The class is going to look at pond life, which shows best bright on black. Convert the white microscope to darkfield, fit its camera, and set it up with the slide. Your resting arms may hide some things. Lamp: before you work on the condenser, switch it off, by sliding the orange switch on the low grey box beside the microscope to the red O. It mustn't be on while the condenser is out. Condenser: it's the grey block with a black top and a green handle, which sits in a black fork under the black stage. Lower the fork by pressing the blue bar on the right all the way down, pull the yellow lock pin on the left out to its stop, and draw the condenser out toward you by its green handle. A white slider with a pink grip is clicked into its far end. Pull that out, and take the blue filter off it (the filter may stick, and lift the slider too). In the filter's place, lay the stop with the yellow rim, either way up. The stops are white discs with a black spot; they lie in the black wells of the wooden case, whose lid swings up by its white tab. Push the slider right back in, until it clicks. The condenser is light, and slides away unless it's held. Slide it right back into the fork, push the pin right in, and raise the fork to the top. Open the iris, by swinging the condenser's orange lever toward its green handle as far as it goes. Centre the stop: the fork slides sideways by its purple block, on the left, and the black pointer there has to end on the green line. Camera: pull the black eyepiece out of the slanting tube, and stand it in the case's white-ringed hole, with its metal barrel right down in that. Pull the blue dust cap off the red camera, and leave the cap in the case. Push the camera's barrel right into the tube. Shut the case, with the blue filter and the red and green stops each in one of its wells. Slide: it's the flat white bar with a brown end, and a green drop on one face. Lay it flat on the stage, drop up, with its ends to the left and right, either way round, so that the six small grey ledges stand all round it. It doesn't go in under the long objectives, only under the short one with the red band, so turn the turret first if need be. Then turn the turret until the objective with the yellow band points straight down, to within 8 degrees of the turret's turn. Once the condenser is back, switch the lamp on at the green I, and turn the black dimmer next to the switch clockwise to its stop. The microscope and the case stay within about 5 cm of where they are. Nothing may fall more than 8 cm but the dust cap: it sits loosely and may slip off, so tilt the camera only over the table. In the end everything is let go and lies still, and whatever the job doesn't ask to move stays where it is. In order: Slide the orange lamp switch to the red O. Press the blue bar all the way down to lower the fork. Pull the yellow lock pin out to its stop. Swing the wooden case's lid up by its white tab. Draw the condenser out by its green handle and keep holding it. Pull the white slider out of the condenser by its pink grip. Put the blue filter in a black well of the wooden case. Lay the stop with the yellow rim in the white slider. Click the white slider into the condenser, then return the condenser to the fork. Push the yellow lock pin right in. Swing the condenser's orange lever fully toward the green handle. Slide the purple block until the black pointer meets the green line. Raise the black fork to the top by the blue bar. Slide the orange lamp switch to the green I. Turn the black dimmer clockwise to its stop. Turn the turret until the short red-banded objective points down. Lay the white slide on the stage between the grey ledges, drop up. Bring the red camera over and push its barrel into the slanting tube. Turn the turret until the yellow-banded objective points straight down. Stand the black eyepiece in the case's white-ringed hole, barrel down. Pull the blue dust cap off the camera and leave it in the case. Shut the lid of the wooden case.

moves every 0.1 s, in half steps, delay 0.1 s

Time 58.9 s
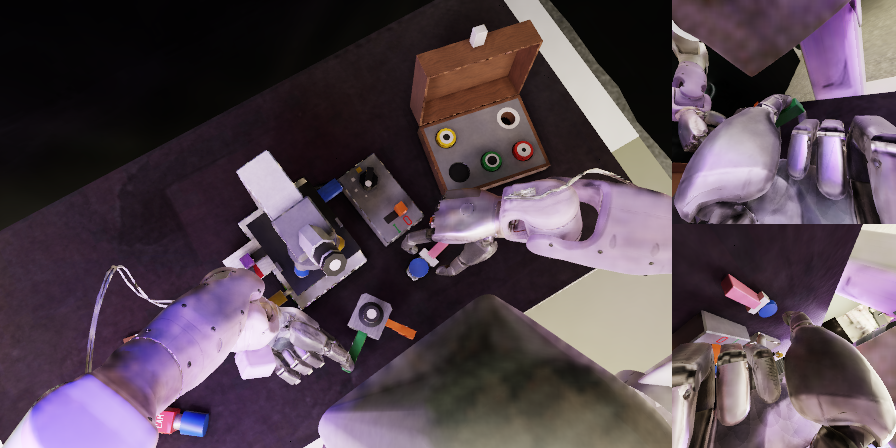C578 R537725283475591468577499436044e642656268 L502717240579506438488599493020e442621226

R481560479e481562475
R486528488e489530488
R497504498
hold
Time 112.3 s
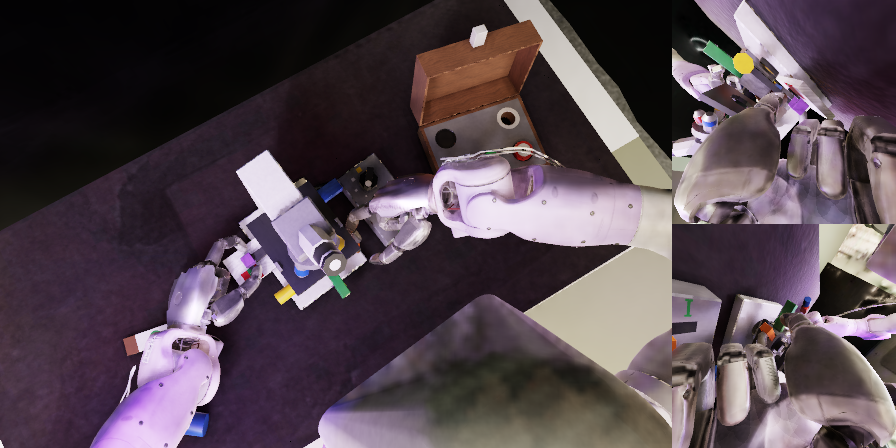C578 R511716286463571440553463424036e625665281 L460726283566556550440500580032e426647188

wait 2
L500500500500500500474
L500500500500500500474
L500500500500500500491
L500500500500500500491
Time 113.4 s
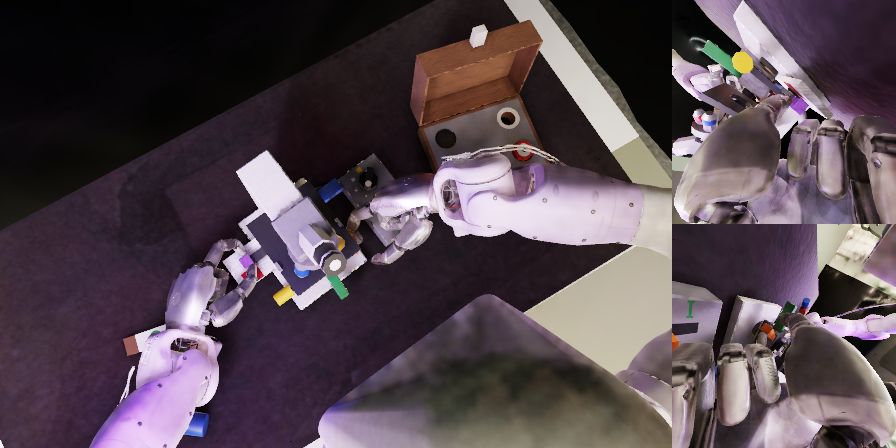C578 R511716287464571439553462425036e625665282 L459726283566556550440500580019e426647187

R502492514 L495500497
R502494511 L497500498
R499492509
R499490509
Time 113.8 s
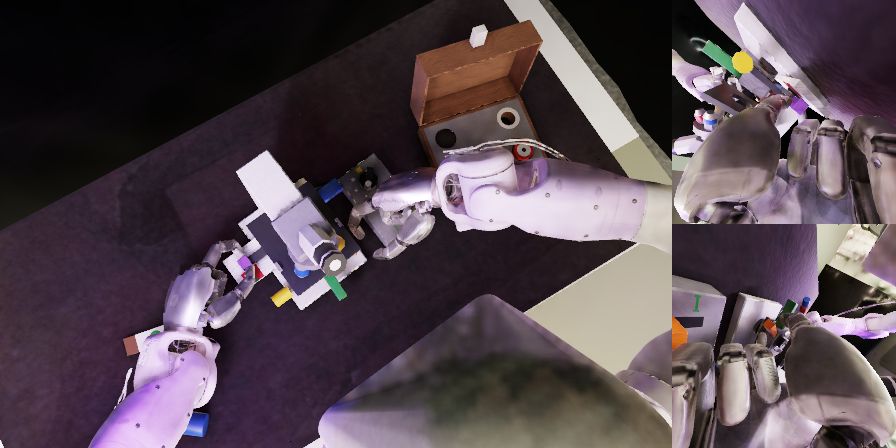C578 R512715288464570439553462425036e625664282 L459726282566556550440500580019e426647187

R500490507
R500492507 Le501506488
R500492507 Le501508488
R500490507
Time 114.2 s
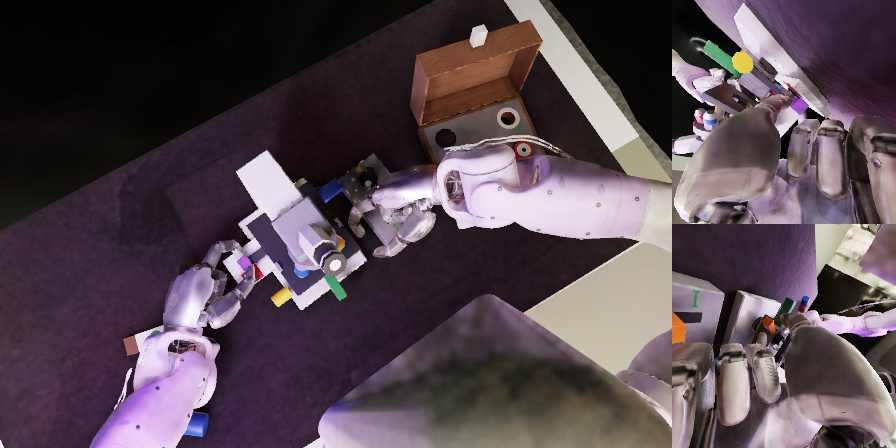C578 R512713289464570439553462425036e626663282 L459726282566556550440500580019e426648186

R500490507
R499492509
R499492509
R500492507
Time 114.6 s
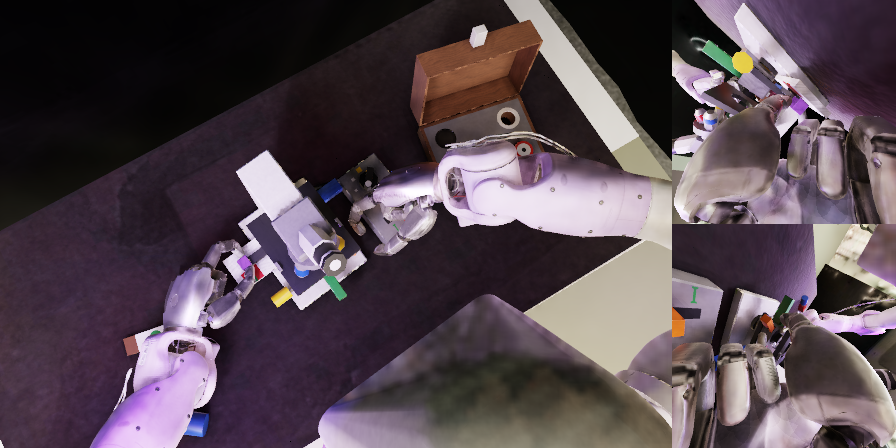C578 R512711290464570439553462425036e626663282 L459726282566556550440500580019e426648185

R500492507
R500490507
R500494507
R498498506
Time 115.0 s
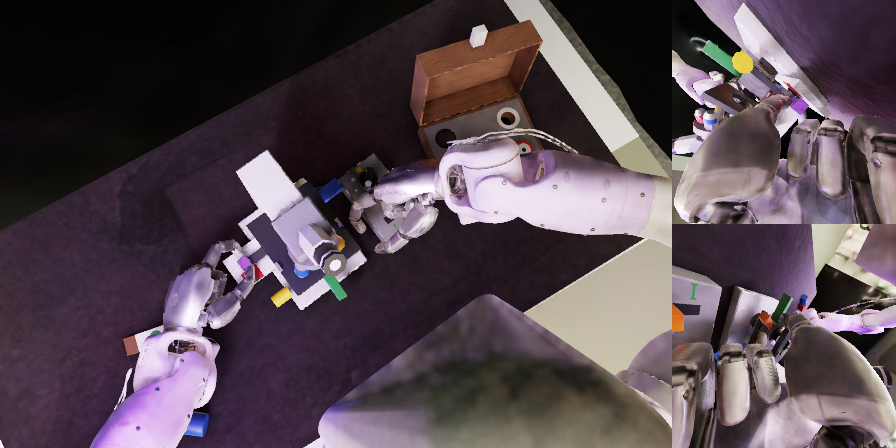C578 R512710290464570439553462425036e626662283 L459726282566556550440500580019e426648185

R499498504
R499498504
R499498504
R498498503
R499498504
R498498506
R497498505
R498498503
R499500504
R499500504
R499498504
R496502512504502501500e496502502
R485510531514500500500e484506508
R472518554527498500500e470512518
R465520571538494498500e459514523
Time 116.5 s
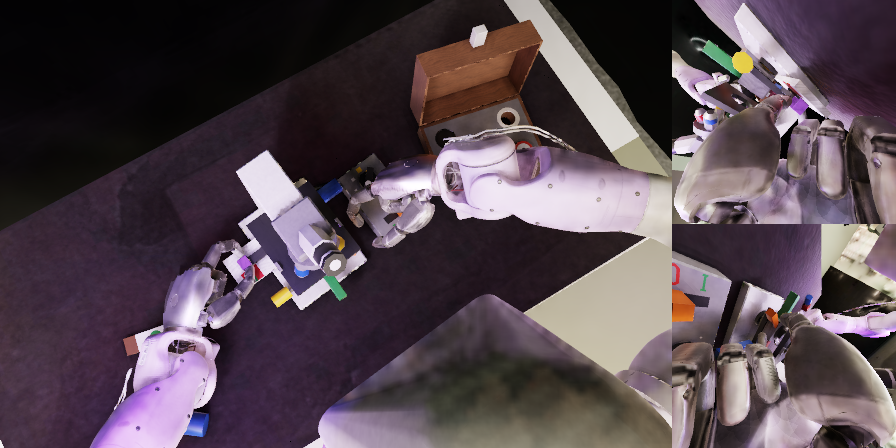C578 R510713296466577446554469422036e622663284 L459726282566556550440500580019e426648185

R459520579544492497500e452512527
R455516581545492495500e448508529
R457508575541492494500e450502526
R465500561533492494500e459500523
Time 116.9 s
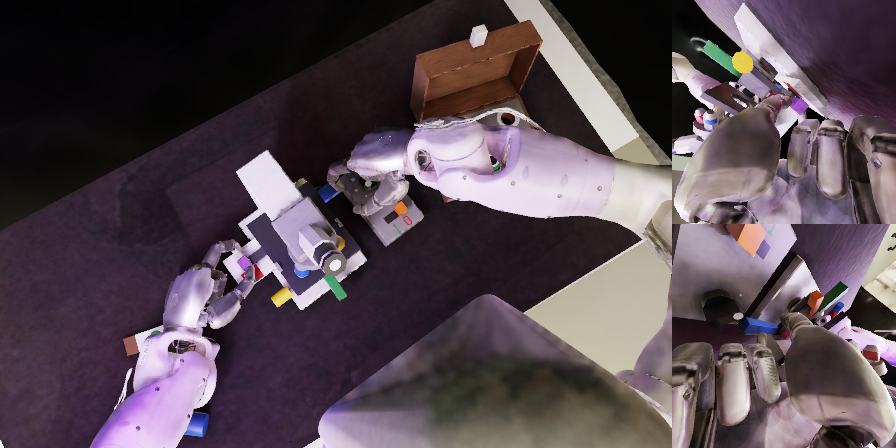C578 R502717312472592471558492419036e614665289 L459726282566556550440500580019e426648185

R478498538521496498500e476498513
R491496516509498501500e492498504
R498496506
R497496505
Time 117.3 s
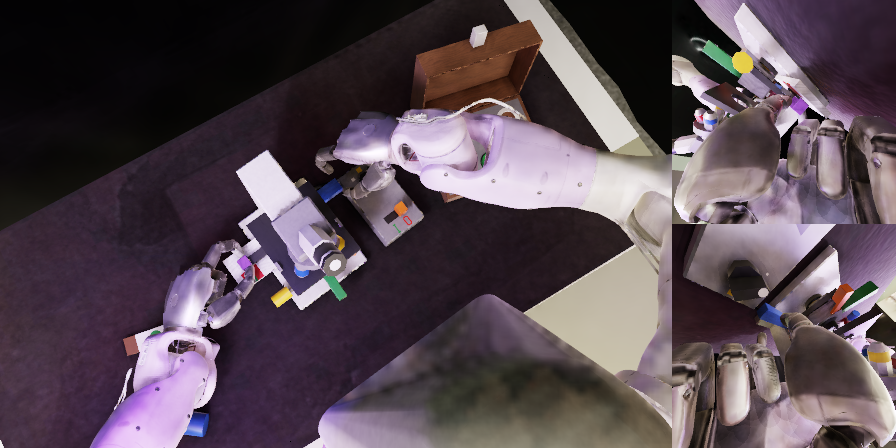C578 R499718316475594479561499421036e610665291 L459726282566556550440500580019e426648185

R497496505
R497496505
R498496503
R499496504
R499496504
R497496505
R497496505
R498496503
R498496503
R498498506
R498498506
R498496503
R498496503
R498496503
R498496506 L500500500499500502533
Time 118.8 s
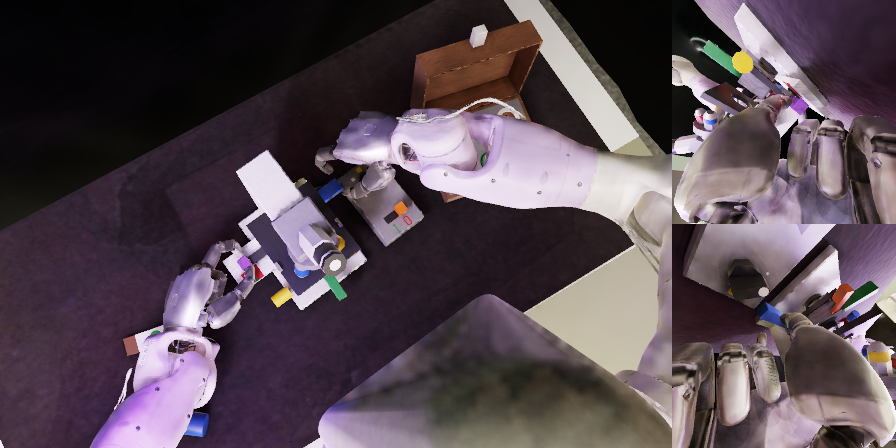C578 R499717316474594479561499421036e609665291 L459726282566556550440500580019e426648185

R498496506 L500500500499500502533
R498498503 L500500500500500500521
R498496503
R498496506
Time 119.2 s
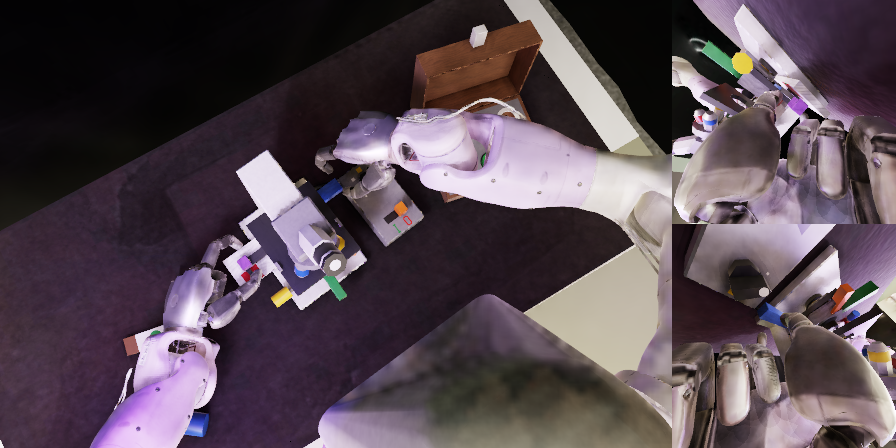C578 R499717316474594479561499421036e609665291 L458726282566556550440500580047e426648185

R499496504
R498496503
R496506502 L495494497
R493514503 L490490490
R493514500 L487490491
R493512500 L489492492
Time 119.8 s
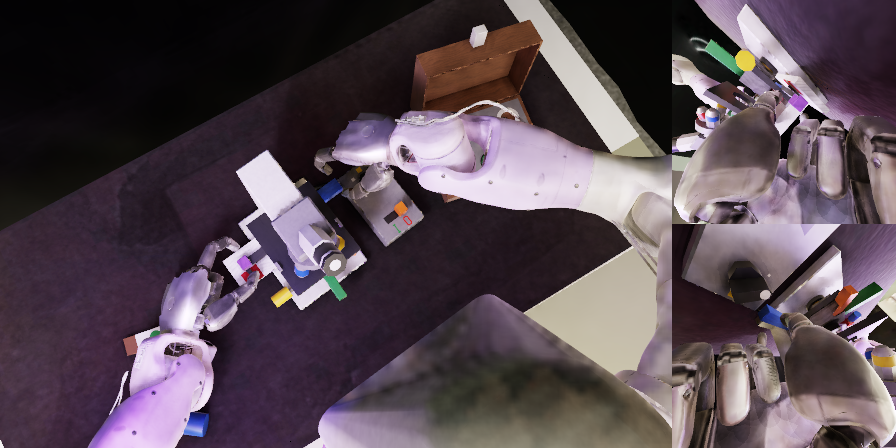C578 R499719316474594479561499421036e609666291 L457725281566556550440500580047e425647184

R494510501 L493490495
R494506501 L497488498
R496506502 L497488498
R496506502 L497490498
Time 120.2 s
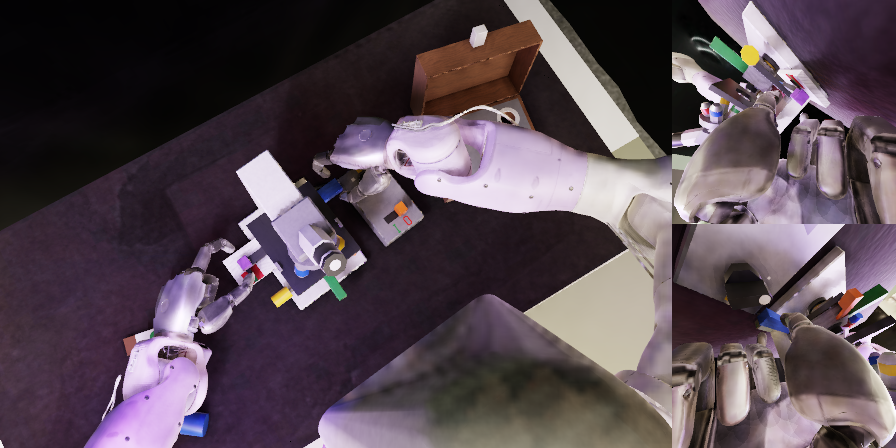C578 R498722315474594479561499421036e608667291 L456722280566556550440500580047e425645182

R496504502 L497490498
R496502502 L497492498
R496502502 L497492498
R496502502 L500492497e499502487
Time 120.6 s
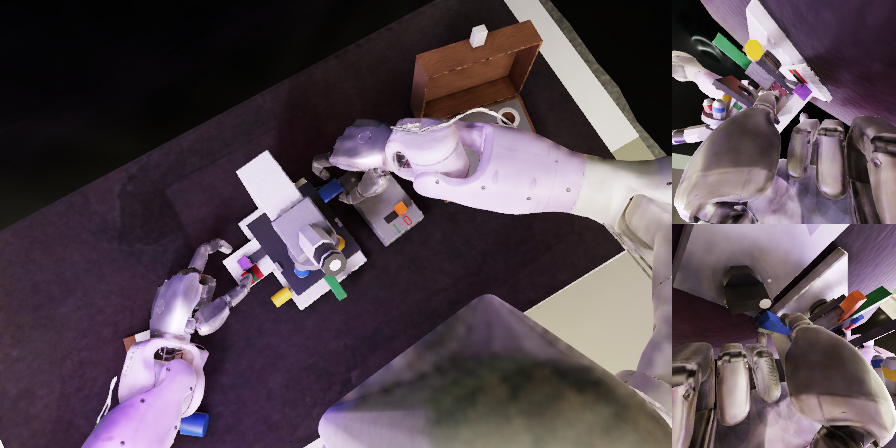C578 R498723315474594479561499421036e607667291 L455720280566556550440500580047e424644181

R496502502 L498492499e499502487
R496504502 L498496496
R498502503 L498496499
R496502502
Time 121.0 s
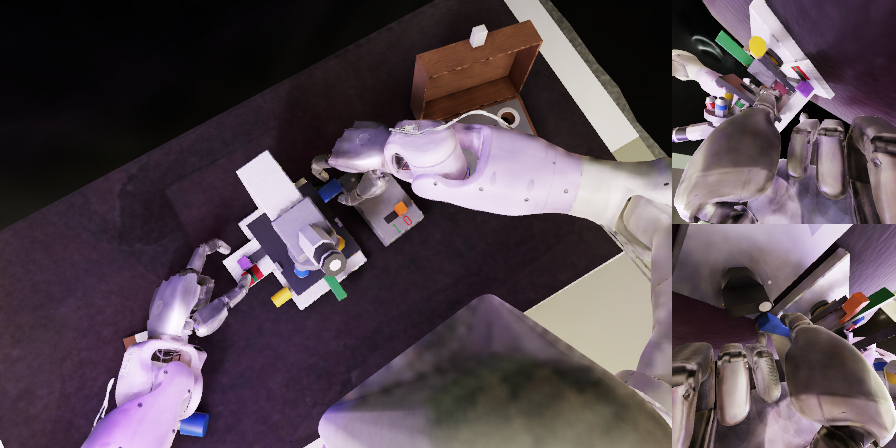C578 R497724315474594479561499421036e607668291 L455719279566556550440500580047e424644179

R496502502
R496504502
R495506504
R496504502
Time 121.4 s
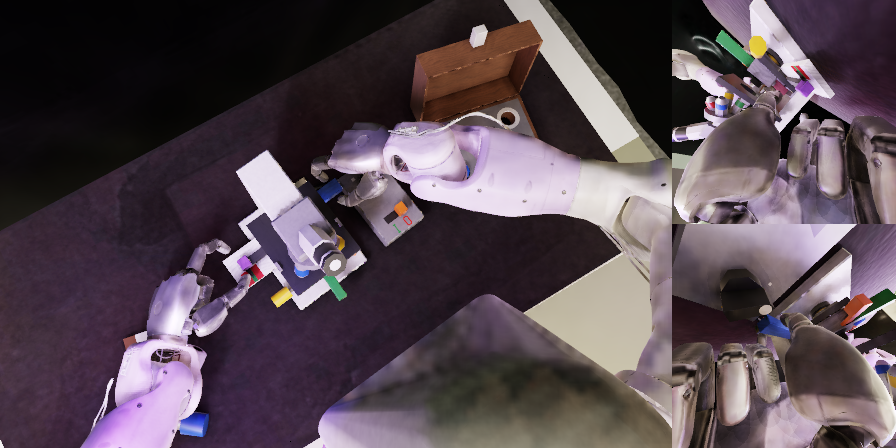C578 R497726315474594479561499420036e607668291 L455719279566556550440500580047e424644179

R496502502
R496500502
R498498503
R498498503
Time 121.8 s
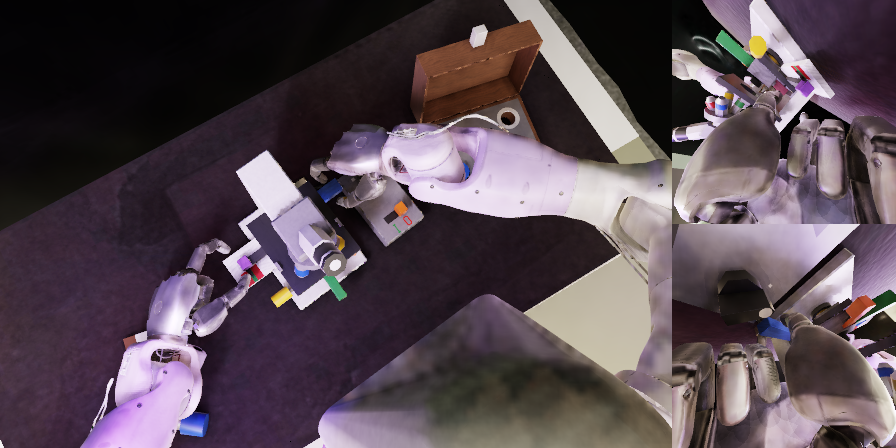C578 R497727315474594479561499420036e606669290 L455719279566556550440500580047e424642179

R498498503
R498498503
R498496503
R498496503
R499498504
R499498504
R498498503
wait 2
R499498504
R499498504
L485510490499504509500e498492499
L438530463491516530500e492472497
L377548428481528555500e489450492
L327550395470532570500e489436485
L306540373462528568500e491436479
